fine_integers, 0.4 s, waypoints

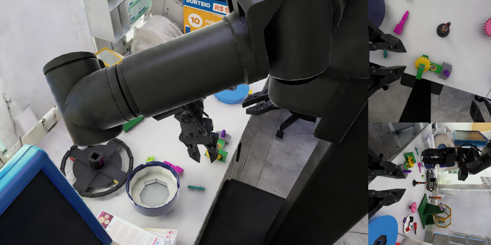R 88 -142 73, 71 68 -17, 69 -72 0, 25. L 140 104 68, -18 -12 -98, -94 -28 21, 34. Camera -21 596 847, 27 -58 -77, -90 -43 0
8828,-14175,7333,-19419,-7805,-16374,2498,14043,10415,6751,23619,-17463,-1098,3373

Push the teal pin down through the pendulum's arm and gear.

8855,-14185,7324,-19409,-7815,-16374,2512,13920,12470,6673,18892,-22140,-494,3416
